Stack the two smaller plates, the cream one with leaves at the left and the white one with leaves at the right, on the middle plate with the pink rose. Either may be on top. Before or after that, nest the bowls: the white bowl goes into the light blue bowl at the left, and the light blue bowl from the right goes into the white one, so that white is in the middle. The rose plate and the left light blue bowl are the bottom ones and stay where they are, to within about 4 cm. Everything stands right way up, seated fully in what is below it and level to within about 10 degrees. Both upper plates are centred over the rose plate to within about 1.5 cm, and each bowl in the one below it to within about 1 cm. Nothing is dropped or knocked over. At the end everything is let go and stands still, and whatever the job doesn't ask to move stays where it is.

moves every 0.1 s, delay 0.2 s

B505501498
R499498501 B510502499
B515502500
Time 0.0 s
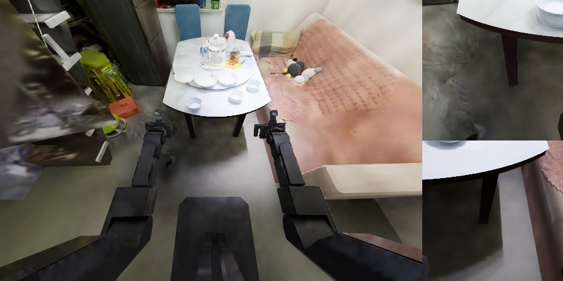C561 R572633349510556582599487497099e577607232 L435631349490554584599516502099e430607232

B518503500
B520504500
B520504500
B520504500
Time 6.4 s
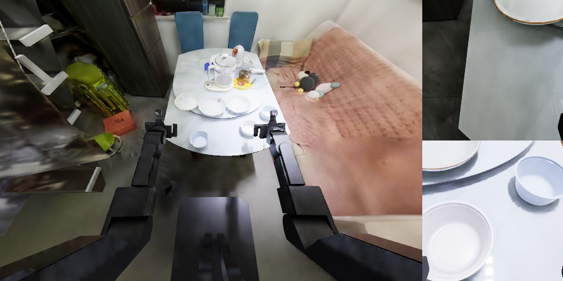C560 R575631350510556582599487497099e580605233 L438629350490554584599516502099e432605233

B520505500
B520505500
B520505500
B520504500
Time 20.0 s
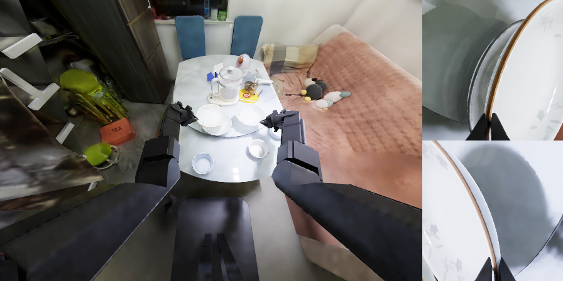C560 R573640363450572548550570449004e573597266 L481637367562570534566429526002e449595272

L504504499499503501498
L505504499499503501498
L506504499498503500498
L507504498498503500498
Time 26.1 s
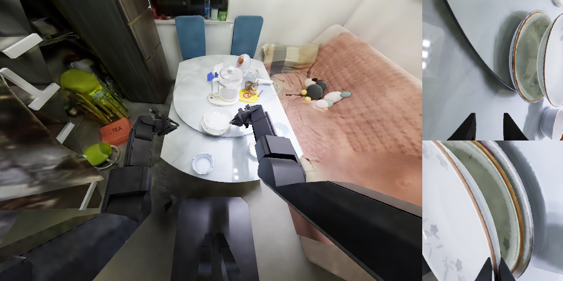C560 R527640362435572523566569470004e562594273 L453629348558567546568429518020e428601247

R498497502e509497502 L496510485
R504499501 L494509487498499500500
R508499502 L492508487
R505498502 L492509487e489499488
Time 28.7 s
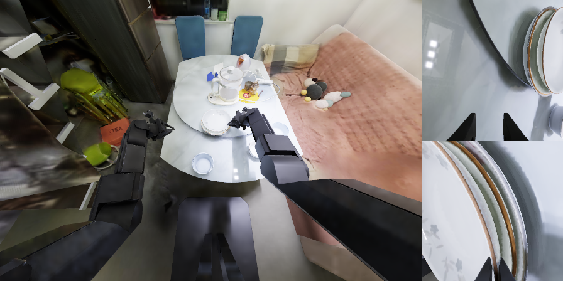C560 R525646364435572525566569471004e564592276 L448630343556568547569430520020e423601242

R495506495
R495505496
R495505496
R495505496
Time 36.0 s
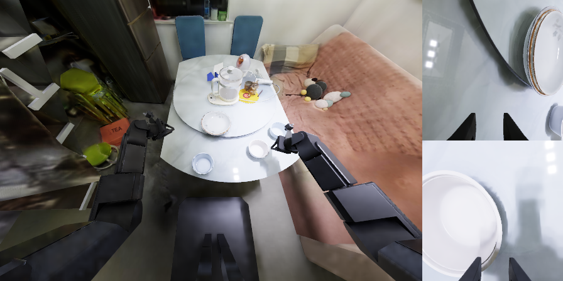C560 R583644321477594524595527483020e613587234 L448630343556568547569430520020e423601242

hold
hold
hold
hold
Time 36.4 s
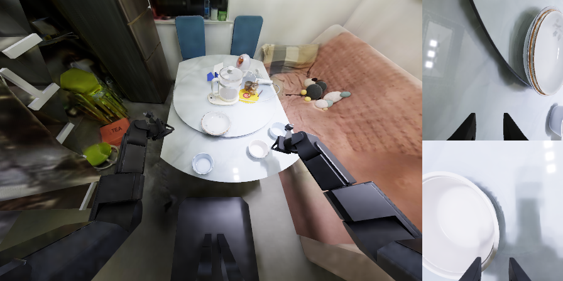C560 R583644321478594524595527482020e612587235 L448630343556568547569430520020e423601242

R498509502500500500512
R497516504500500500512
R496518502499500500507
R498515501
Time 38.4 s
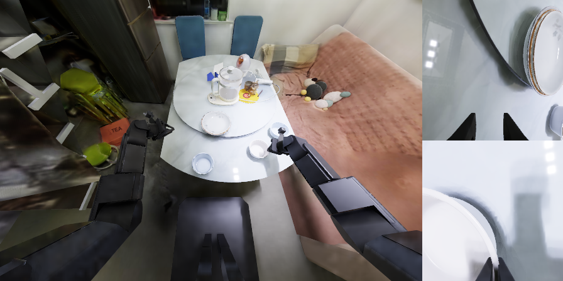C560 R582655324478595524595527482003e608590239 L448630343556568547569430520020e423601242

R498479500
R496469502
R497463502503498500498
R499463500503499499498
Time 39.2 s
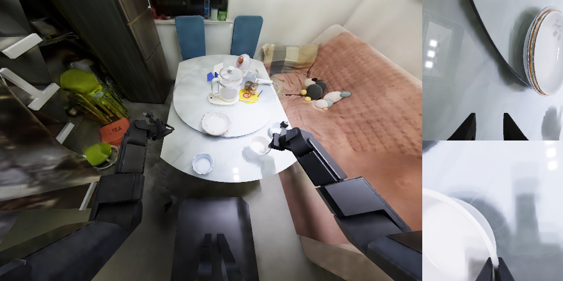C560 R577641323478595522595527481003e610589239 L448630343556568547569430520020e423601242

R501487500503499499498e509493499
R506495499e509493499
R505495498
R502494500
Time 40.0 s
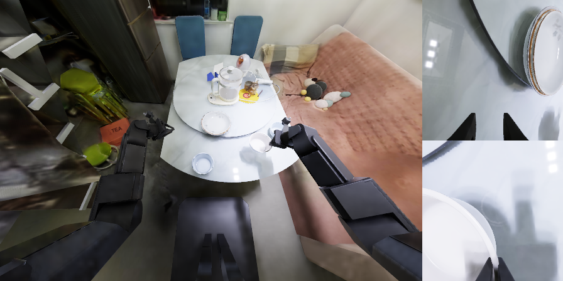C560 R575634323478595524595526482003e611588238 L448630343556568547569430520020e423601242

hold
hold
hold
R489500497500497500498
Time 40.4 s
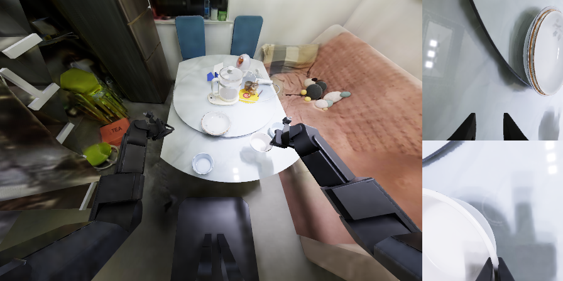C560 R576633323478595524595526483003e612587238 L448630343556568547569430520020e423601242

R476500496500494500498
R465501495500492500498
R460501495500492501498e493503513
R455499497501491502498e492503516
R458495499501490501498
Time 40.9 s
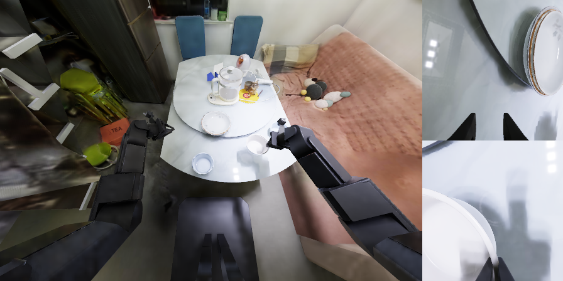C560 R569634320478595522596525489003e611588240 L448630343556568547569430520020e423601242

R459495500501492501498
R456497499502492501498
R455497498501491502498
R457497497501491502498e488501521
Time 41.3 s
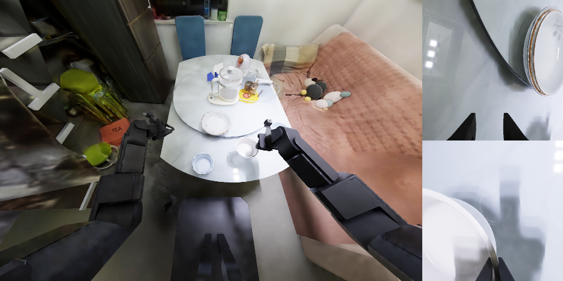C560 R555634318476595519597525500003e608589245 L448630343556568547569430520020e423601242

R459496500502492501498e489499524
R460495499501490500498
R459496498501491501498
R456497497501491501498
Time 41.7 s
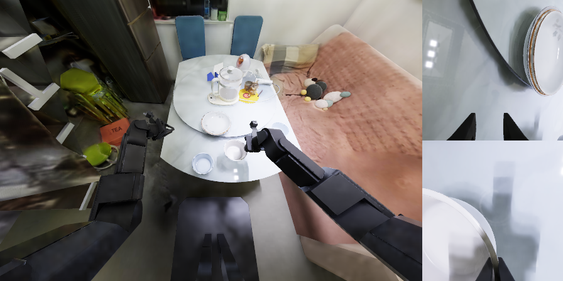C560 R541635316473595515596525511003e604590251 L448630343556568547569430520020e423601242

R457498498501491501498
R459498499501492501498e481500524
R461501499501492500498e481499525
R462504499500491499498
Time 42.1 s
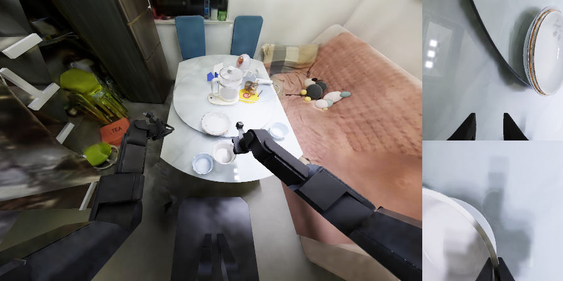C560 R526634313471595512594526522003e597592256 L448630343556568547569430520020e423601242

R464508498499493500498
R468508499500494500498
R477507501500496499498e485498516
R487505503e493495515
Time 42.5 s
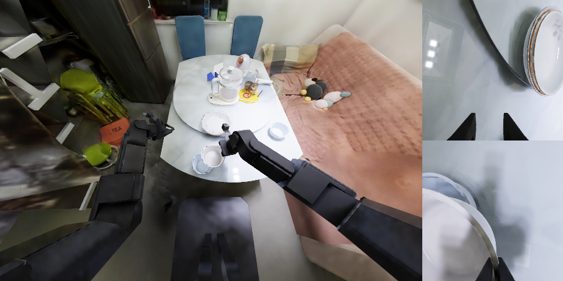C560 R513635311469595509591527531003e590592262 L448630343556568547569430520020e423601242

R488502504501497499498
R487504502
R485505500500497500498
R485503501
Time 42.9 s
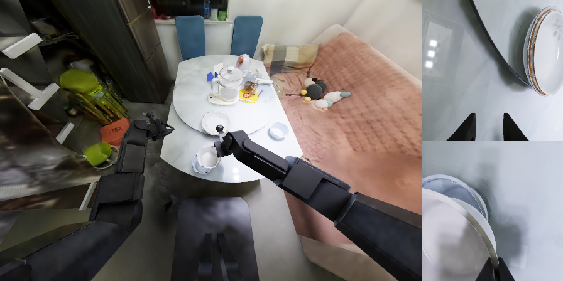C560 R508637311469595508590526536003e587592267 L448630343556568547569430520020e423601242

R488503502500498499498e492495513
R488502504e492494514
R489501505501498499498
R489502504
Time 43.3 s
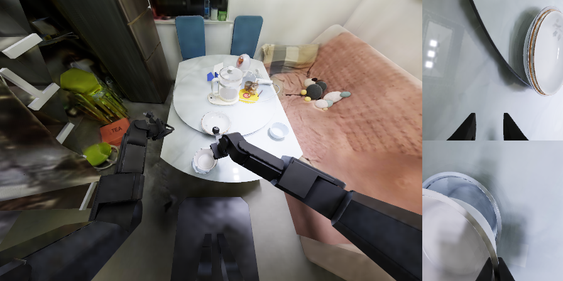C560 R504638309469595507588526539003e585592268 L448630343556568547569430520020e423601242

R491503501
R493501502
R495501503
R495501503
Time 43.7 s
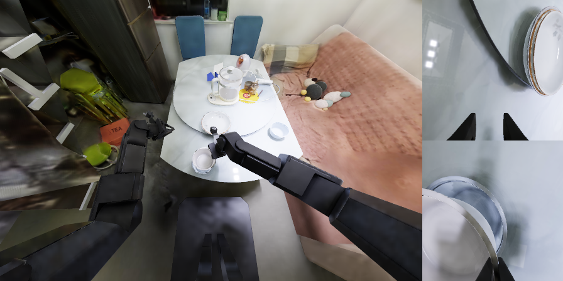C560 R502638309469595507588526539003e584591270 L448630343556568547569430520020e423601242

R495501503
R495501503
R496499503
R498499502
hold
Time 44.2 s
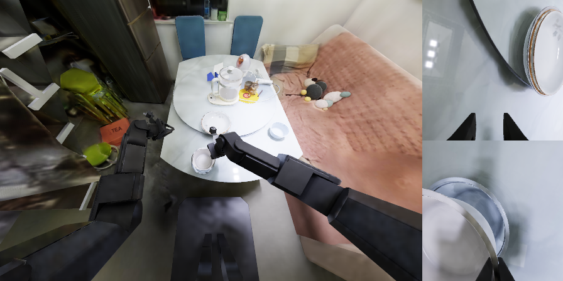C560 R501639310469595506588526539003e583591270 L448630343556568547569430520020e423601242

hold
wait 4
R499510500
R499519500
R500522497
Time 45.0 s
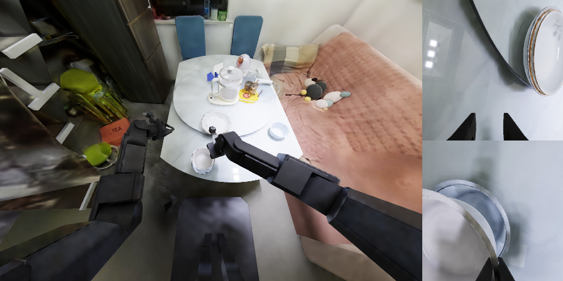C560 R500639310469595507588526540003e582591271 L448630343556568547569430520020e423601242

R501520495
R500518492
R500517489497499500498
R501517489497499500498
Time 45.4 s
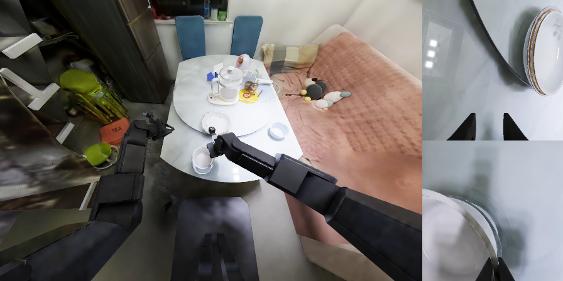C560 R500644313469595510588524540003e581592271 L448630343556568547569430520020e423601242

R502515490497500500498
R501514490497501500498
R500513490
R499513490497500500498
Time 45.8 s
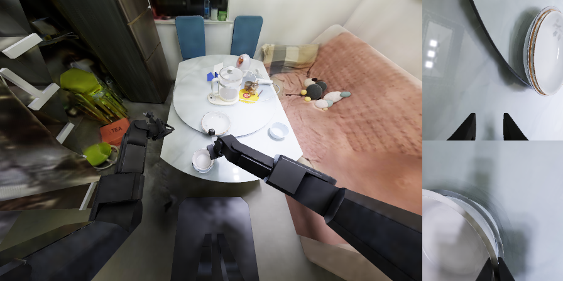C560 R500648313469595509588524541003e580592270 L448630343556568547569430520020e423601242

R500510491
R500507491
R500505491
R500505491
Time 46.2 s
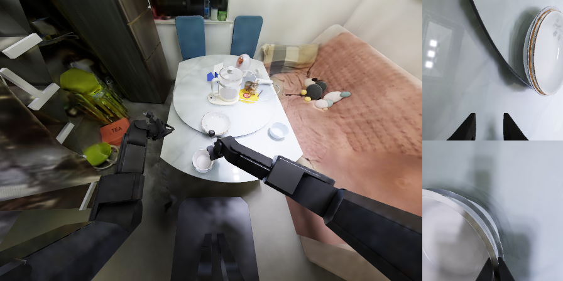C560 R500650313470595509588524541003e580593270 L448630343556568547569430520020e423601242

R500505491
R500505491
R500504493
R500502496
hold
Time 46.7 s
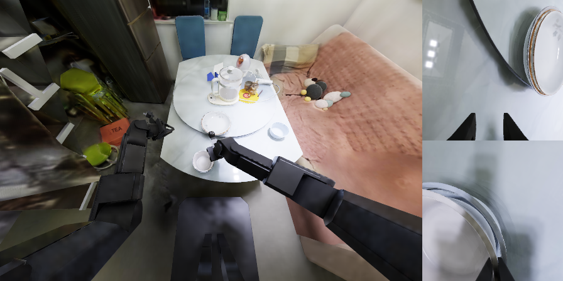C560 R500651311469595508588525540003e580593269 L448630343556568547569430520020e423601242

hold
R499500499500500500518
R498499498500500500518
R503487498500500500513
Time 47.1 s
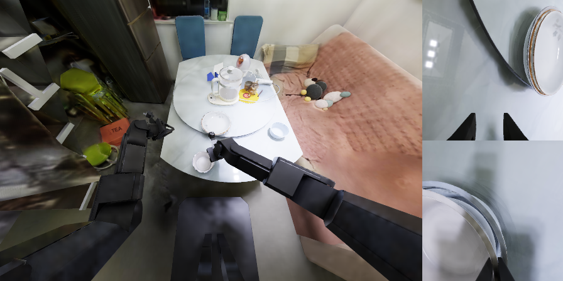C560 R500651311469595507588525540005e580593269 L448630343556568547569430520020e423601242

R508476497
R518470503502502501500
R529472509503504501500
R537481515504507500500
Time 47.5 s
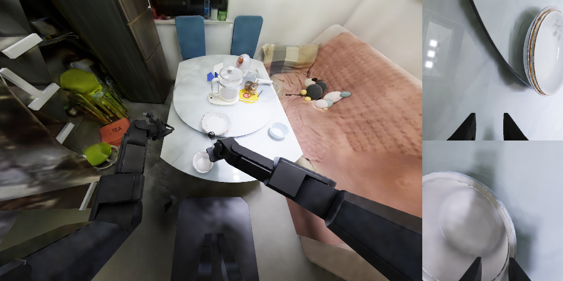C560 R500647308469595505588527539020e582593268 L448630343556568547569430520020e423601242

R538488516503508500500
R538494513502508500500
R539495513502509500500
R540495512502509500500
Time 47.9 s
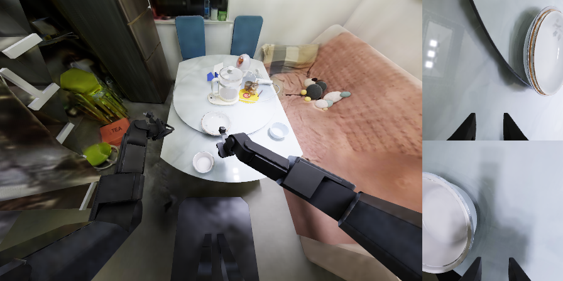C560 R513642313470595510591526533020e591590266 L448630343556568547569430520020e423601242

R540494513502509500500
R540494513502509500500
R540494514503509499500
R540494513502508499500
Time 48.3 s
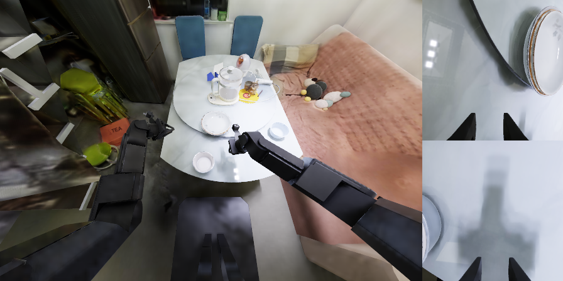C560 R527641317471595514594526522020e599588262 L448630343556568547569430520020e423601242

R539494512502508500500
R541495514502509499500e516494486
R542496513501509499500e515495486
R542497513502509499500
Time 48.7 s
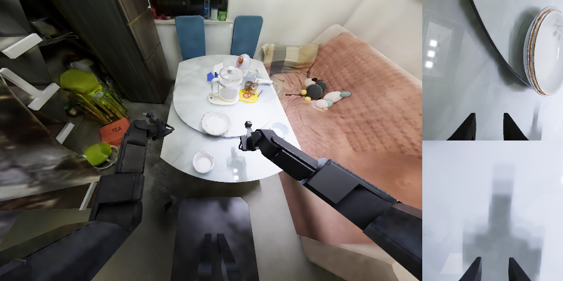C560 R540640321472594519596526512020e606585258 L448630343556568547569430520020e423601242

R547499513501510498500
R548500513500510498500
R546499513501510498500
R546499513501510498500
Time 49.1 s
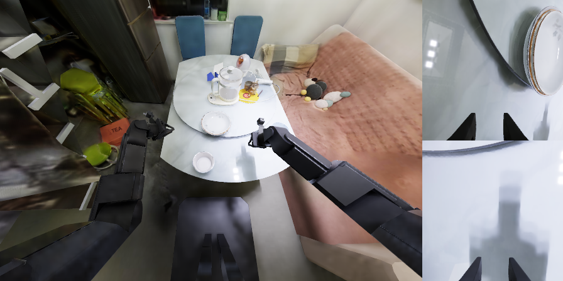C560 R553639325474594523596527502020e611583254 L448630343556568547569430520020e423601242

R546499512501510498500
R547499512501510497500
R546498511500510498500
R546498512501510498500
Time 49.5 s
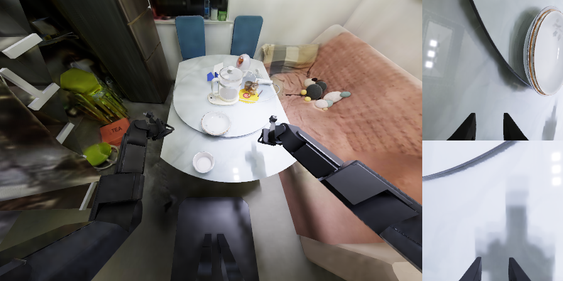C560 R567639330477593527596526491020e615581251 L448630343556568547569430520020e423601242

R547498513501510498500
R547498512500510498500
R548496513501510498500
R547494515502510498500e506495497
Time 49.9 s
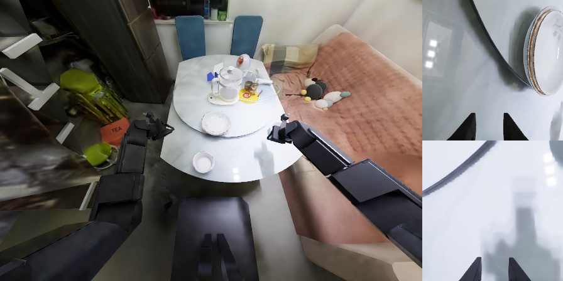C560 R580639334480593530595526481020e618578250 L448630343556568547569430520020e423601242

R549493515502510498500e505495499
R547494515502510498500
R546494514501510498500
R548490518502510499500
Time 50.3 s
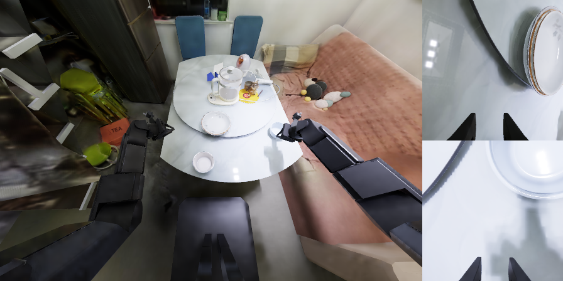C560 R594640337484593533592526471020e619577249 L448630343556568547569430520020e423601242

R548487520503510498500
R535489513502508498500
R530492512502507499500
R529494514502507499500
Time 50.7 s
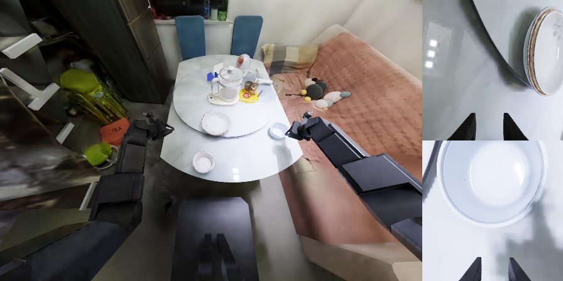C560 R608640341488593534588526461020e621575250 L448630343556568547569430520020e423601242

R531493515502508499500
R520491512502505499500
R513497510502504499500
R509501511502504499500
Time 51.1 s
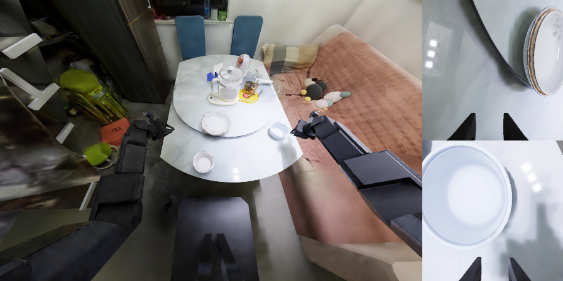C560 R616641344491593536586525455020e621574252 L448630343556568547569430520020e423601242

R506502511502504500500
R502501512502503501500
R504500511501503500500
R506498512502504500500
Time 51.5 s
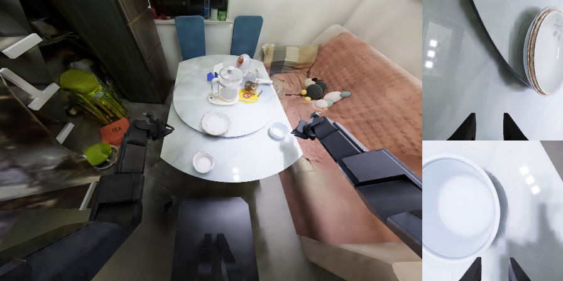C560 R618644345493593537584525452020e620575254 L448630343556568547569430520020e423601242

R504499511502503500500
R503500510
R503496509
R504493509
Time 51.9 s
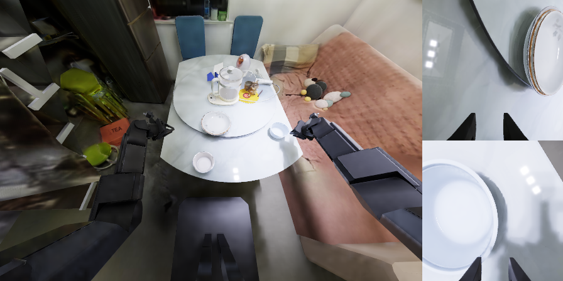C560 R618646346494593537582526450020e618575256 L448630343556568547569430520020e423601242

R503492508
R503492508
R503492508
R503492508
R502494506
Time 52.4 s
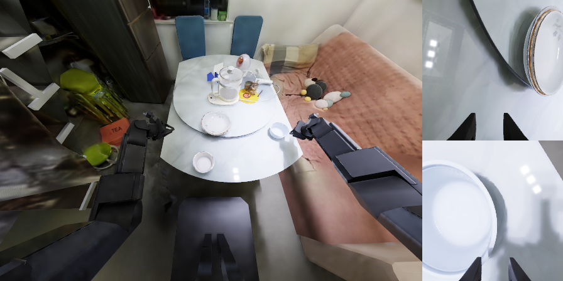C560 R619647347493593537582526449020e618576256 L448630343556568547569430520020e423601242

R502497503
hold
hold
hold
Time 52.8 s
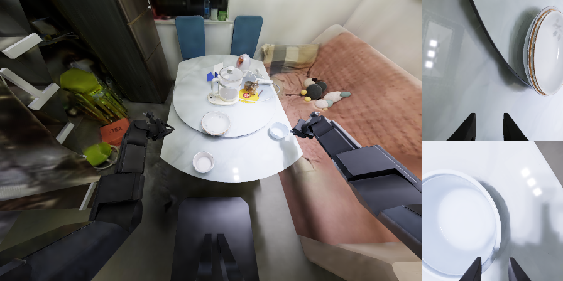C560 R619645348494592538582526449020e618575257 L448630343556568547569430520020e423601242

hold
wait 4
R501507504500501500512
R501514506500501500512
R500516505499501500507
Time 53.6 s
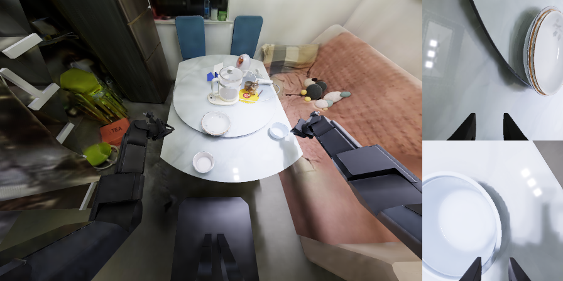C560 R619645349494592539582526449023e617575258 L448630343556568547569430520020e423601242

R501516502
R502514500
R501512500
R500511500
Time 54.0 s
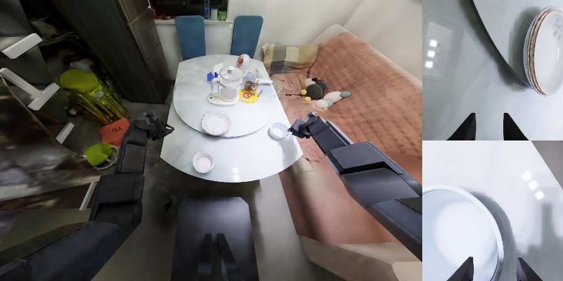C560 R620650352495592540581527448032e614576262 L448630343556568547569430520020e423601242

R500510500
R500509500
R500509500
R500507499
